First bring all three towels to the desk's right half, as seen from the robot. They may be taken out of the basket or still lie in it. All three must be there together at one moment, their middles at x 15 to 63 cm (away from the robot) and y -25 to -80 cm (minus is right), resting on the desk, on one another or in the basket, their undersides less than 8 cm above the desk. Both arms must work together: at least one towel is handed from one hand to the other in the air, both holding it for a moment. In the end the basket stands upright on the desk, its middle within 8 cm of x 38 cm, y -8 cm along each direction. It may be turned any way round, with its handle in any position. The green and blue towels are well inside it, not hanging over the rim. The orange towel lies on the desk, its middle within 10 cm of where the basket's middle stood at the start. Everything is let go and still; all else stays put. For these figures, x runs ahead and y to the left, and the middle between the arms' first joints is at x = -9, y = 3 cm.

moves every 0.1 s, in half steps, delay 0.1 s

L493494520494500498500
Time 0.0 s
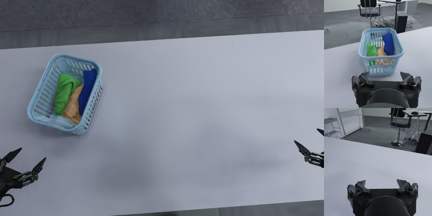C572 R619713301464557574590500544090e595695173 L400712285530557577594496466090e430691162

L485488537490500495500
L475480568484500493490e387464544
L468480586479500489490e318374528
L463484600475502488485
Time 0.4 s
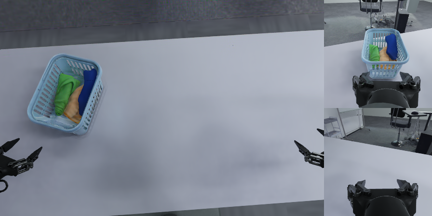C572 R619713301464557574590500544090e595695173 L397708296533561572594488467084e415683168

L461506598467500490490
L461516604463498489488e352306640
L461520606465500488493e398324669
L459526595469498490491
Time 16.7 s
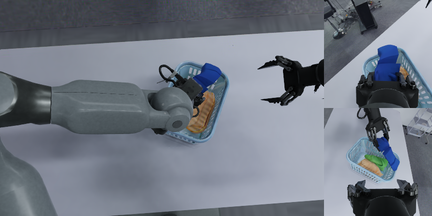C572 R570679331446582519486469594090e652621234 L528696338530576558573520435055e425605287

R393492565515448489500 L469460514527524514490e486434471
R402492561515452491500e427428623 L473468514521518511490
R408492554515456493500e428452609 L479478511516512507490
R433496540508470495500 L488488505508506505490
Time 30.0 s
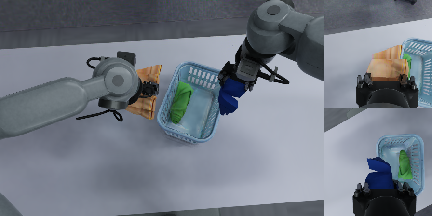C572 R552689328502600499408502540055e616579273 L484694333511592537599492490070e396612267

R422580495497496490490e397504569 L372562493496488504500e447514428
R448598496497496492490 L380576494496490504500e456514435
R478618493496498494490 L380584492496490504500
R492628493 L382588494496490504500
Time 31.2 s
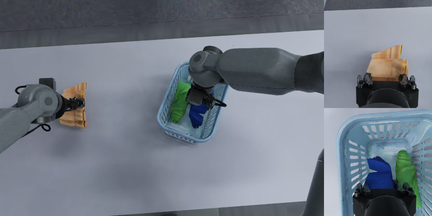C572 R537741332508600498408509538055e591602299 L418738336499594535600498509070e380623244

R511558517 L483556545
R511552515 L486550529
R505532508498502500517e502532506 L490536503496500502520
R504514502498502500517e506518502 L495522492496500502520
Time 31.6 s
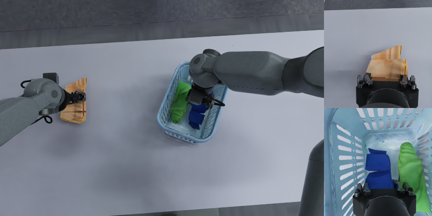C572 R539751335508600497408509538055e588609302 L416747344498593535600498509072e385623254

R504508496498502500515 L496508496498500502514
R504502498500500500505 L498506496
L498504496
L498504496
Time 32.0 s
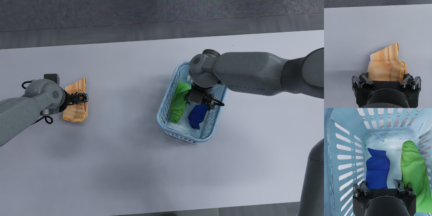C572 R539752335508600497408509538070e589611302 L415749344498594535600499509089e386624255

L498504496
L500504498
hold
hold
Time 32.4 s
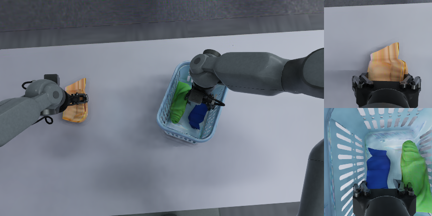C572 R539752335508600497408509538070e589611302 L415749343498594534600499509089e386624255

hold
hold
R500476500 L500472498
R498452502 L500444496
R497426508 L502416498
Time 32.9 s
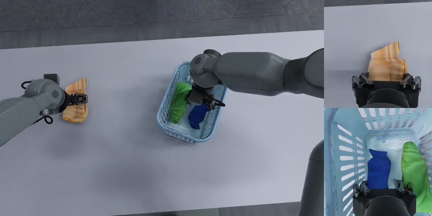C572 R539750334508600496408509538070e590609301 L414747342497594533600500509089e385623254

R497414510 L506404496
R499396508 L509390489e485442457
R499382508 L509382483e487438451
R501368510 L503404482
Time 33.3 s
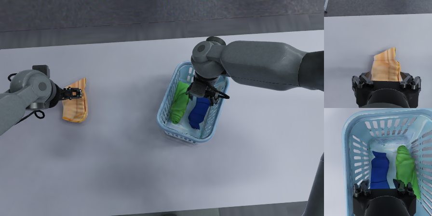C572 R539733334509600496408510538070e593600297 L415727340497594533600499510089e382615246

R505362508e541442461 L505432486
R526372506e551448455 L505466490
R540386503 L504486498e508468503
R546416501 Le513462511
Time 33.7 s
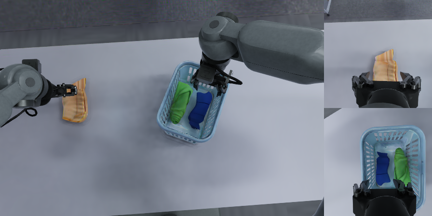C572 R542709334509600496408509537070e601589290 L415716338498594534600499510089e380610240

R540442503 L500496502
R524472500
R512488501e501484490 L502498502
R504496498e492486495
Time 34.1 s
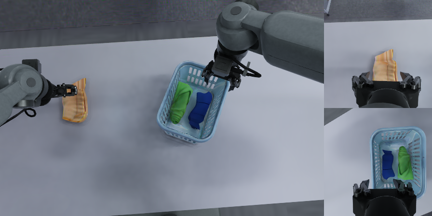C572 R548699335508600497408508538070e607584284 L415716338498594534600499509089e382606242

hold
hold
hold
hold
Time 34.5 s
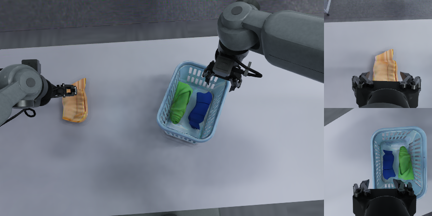C572 R549699334508600497408509538070e606583284 L415716337498594534600499509089e382606241

hold
hold
hold
hold
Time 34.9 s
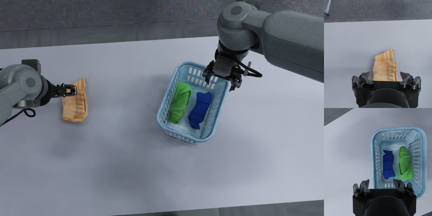C572 R548699335508600497408509538070e606583284 L415716338498594534600499509089e382606241

hold
hold
hold
hold
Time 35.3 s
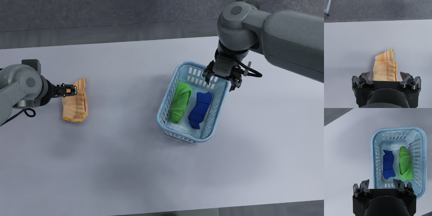C572 R548699334508600497408509538070e606583284 L415716338498594534600499509089e382606241

hold
hold
hold
hold
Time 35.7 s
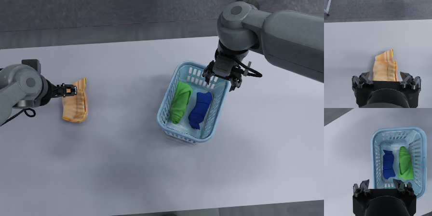C572 R548699334508600497408509538070e606583284 L415716338498594534600499509089e382606241

done
